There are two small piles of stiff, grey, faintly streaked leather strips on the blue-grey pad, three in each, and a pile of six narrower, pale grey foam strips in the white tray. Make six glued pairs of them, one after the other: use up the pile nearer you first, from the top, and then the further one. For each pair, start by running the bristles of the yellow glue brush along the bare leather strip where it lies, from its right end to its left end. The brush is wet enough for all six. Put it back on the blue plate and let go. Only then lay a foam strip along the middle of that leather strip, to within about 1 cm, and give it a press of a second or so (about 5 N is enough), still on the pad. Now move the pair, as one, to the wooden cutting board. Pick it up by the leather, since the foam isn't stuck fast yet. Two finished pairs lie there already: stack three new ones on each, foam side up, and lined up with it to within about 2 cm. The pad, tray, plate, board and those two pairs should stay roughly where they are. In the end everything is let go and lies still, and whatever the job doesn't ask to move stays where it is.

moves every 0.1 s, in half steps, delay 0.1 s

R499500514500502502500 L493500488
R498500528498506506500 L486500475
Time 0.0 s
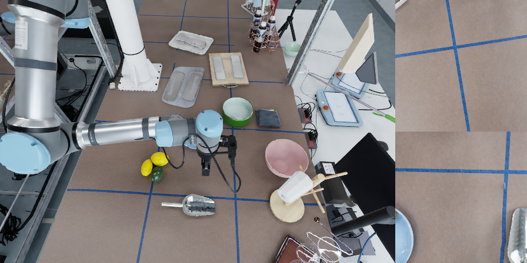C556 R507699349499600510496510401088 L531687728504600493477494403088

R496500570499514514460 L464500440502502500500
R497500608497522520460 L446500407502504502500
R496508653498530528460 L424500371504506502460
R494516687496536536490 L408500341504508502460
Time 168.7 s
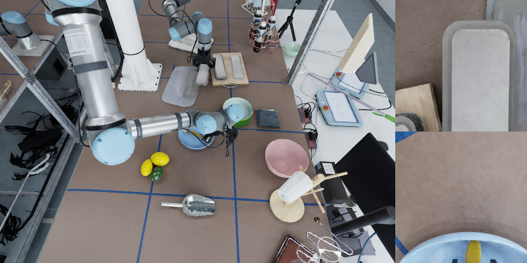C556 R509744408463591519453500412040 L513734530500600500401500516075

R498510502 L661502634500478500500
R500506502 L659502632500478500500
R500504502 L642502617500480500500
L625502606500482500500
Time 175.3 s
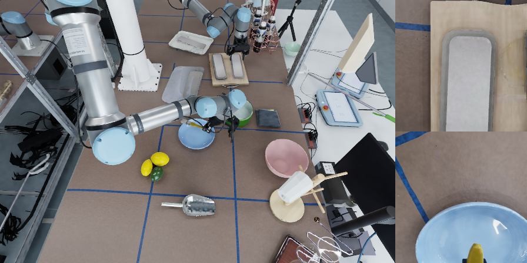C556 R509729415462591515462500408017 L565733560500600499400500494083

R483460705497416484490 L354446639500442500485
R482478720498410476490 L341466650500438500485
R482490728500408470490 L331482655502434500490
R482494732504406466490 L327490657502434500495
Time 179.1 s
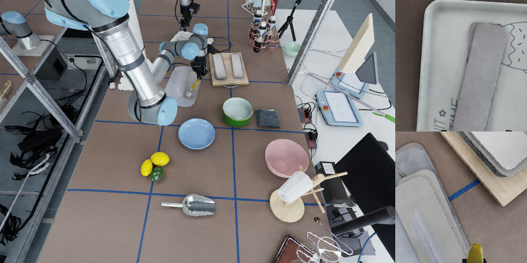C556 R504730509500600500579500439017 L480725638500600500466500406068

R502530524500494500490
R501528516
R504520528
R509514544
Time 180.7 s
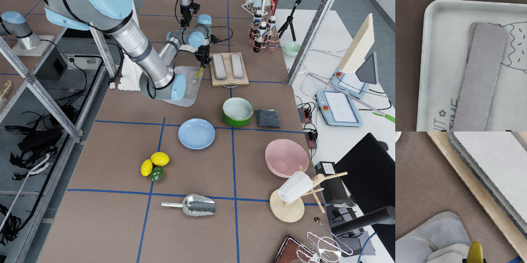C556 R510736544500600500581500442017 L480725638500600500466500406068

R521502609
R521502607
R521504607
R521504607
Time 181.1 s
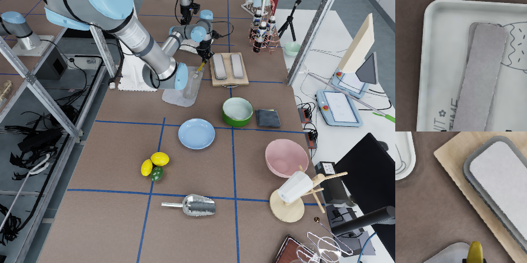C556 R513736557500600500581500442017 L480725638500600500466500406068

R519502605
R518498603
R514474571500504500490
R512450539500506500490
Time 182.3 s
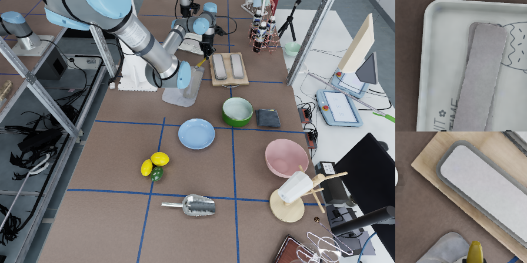C556 R515725548496600497565500424017 L480725638500600500466500406068

R491498264480558531490
R491498264480558533490
R491498264484558533490
R491496264488558531490
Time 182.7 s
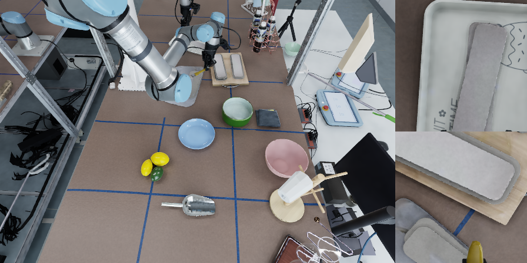C556 R514725521482598491545500411017 L480725638500600500466500406068

R491496266491558523490 L506512496500504500500
R491496266495558516490 L510524493500508500500
R491496266497558510490 L527552480500522500500
R491496266498558506490 L542578469500534500500
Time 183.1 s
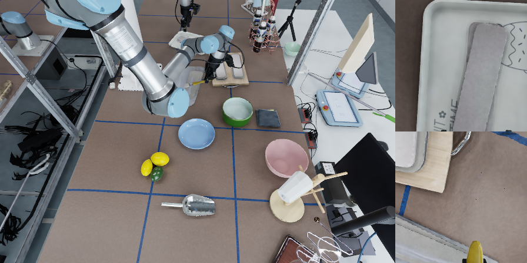C556 R512725493469595493523500403017 L480726638500600500465500406068

R491496266500558502490 L548600465500538500500
R491496268500558500490 L550614463500540500500
R491496268500558500490 L538606472500530500500
R491496268500558500490 L527596478500520500500
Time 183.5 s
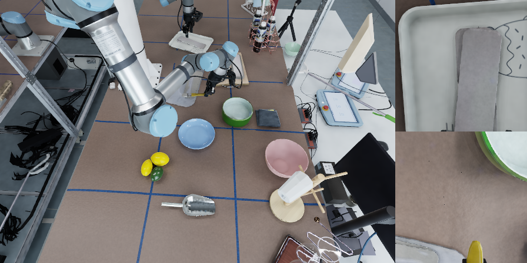C556 R512725465467594500499500400017 L485737634500600500452500412068

R491496268500558500490 L515570487500512500500
R491496268500558500490 L507550492500506500500
R490500276500554500490 L504532496
R490504284500552500490 L502522496
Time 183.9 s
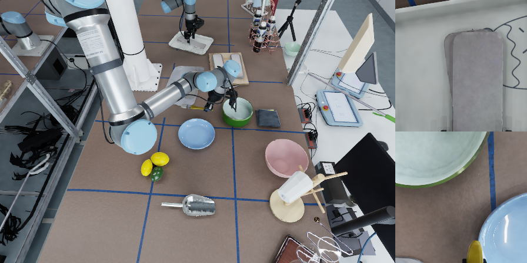C556 R511725438468594508476500403017 L488746632500600500447500415068

R491528318500544500490 L502516498
R492552346500538500490 L500512498
R495570392500528500490 L500508498
R495578428500518500490 L500504498
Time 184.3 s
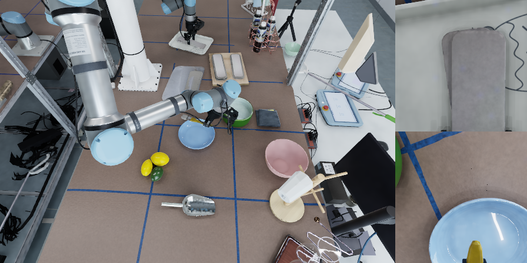C556 R510728416470594514458500409017 L488748632500600500446500416068

R497564456500510500490
R498546474
R497528486
R498516492
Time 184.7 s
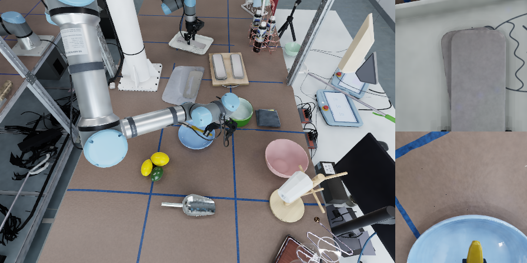C556 R510736409471594516453500412017 L488749632500600500446500416068

R498508494
R498504496
R498502496
R498502496
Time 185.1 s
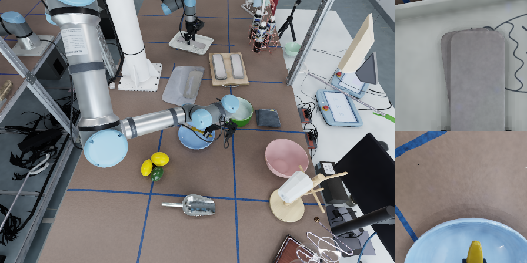C556 R510737409471594516453500412017 L488749632500600500446500416068

R498502498
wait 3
R500506498498502498490
R500512498496500494490
R500526498
R500538498
R500542500
R500542500
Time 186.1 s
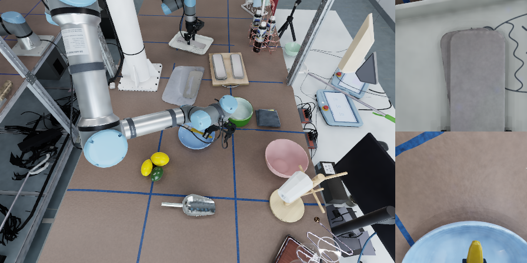C556 R510740409473595514453500412017 L488749632500600500446500416068

R500534500
R500526502
R502518502500500500523 L500500500500500500486
R502514502500500500523 L500500500500500500486
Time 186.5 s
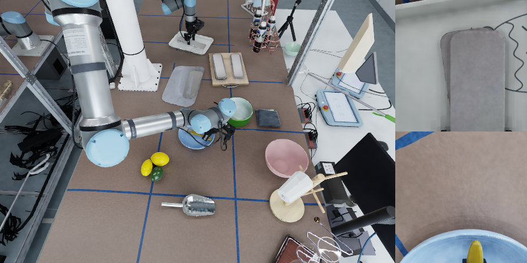C556 R509744408473595514453499412017 L488749632500600500446500416068

R502508502502500500523 L500500500500500500486
R502504502502500500523
R502502502502500500512
hold
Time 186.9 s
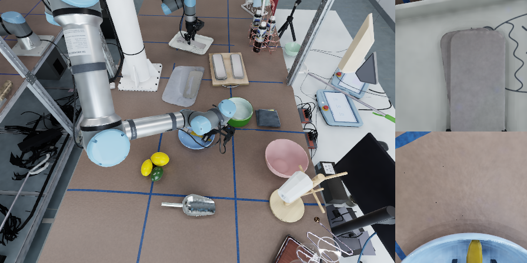C556 R509746408473595514452500412040 L488749632500600500446500416057

hold
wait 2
R502488502 L500486500
R502478502 L500472500
R496452504500500504500 L502440500
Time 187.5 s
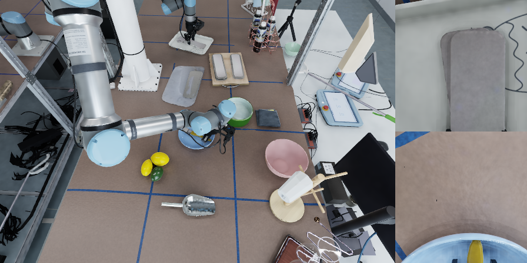C556 R509746408473595515452500412040 L488748632500600500446500416057

R492426504502500506500 L502410500
R481404509507500516500 L505408480500508500500
R471390514511500521500 L505412458500514500500
R475392512511500519500 L508436411500528500500
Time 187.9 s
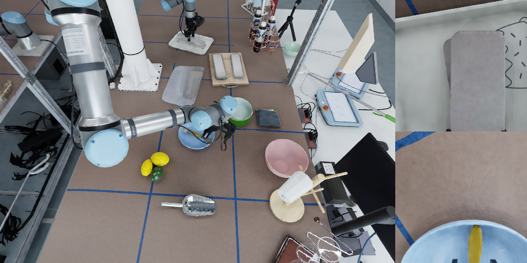C556 R508738409470594516453500412040 L488740631500600500445500416057

R481396511509500515500 L512458371498540500500
R489420509506500508500 L515476331498554500500
R494442504 L518488303498562500500
R498464502 L519494284500568500500
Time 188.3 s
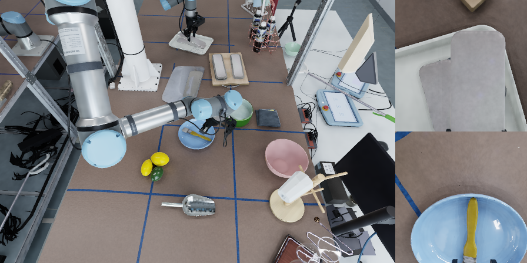C556 R506726411464591519452500412040 L489734618500600500434500425057

R500480500 L520498276500570500500
R500490498 L520498270500572500500
R500494498 L520498268500572500500
L519498266500574500500
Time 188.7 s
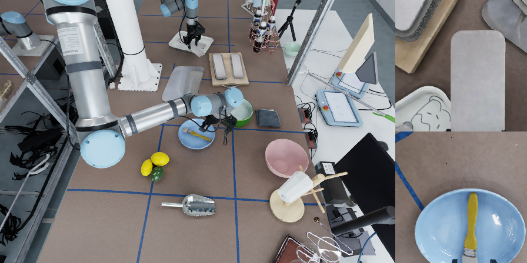C556 R506723411463591520452500412040 L492734592500600500415500447057

L519496266500574500500
L519496266500574500500
L519498266500574500500
L520508268500572500500
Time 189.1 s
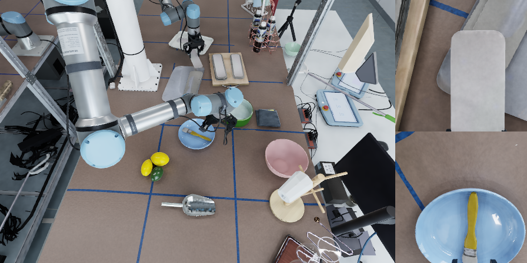C556 R506723411463591520453500412040 L494734564500600500403500475057

L518518272500570500500
L515532299500562500500
L513544325500554500500
L510542373500540500500
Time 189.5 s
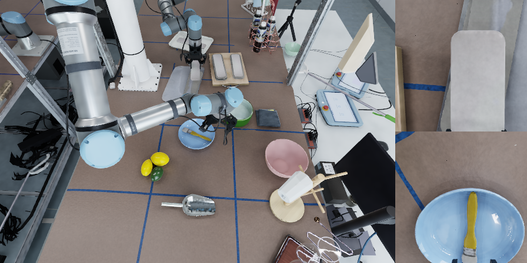C556 R506723411463591520453500412040 L497737535500600500400500507057

L507536413500528500500
L503524448500516500500
L500514472500508500500
L499506484
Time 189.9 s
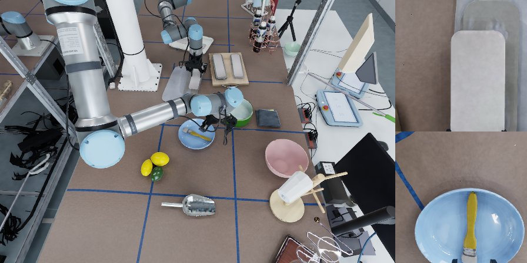C556 R506723411463591520453500412040 L498741525500600500402500517057

L499502492
L500500494
L500500496
hold
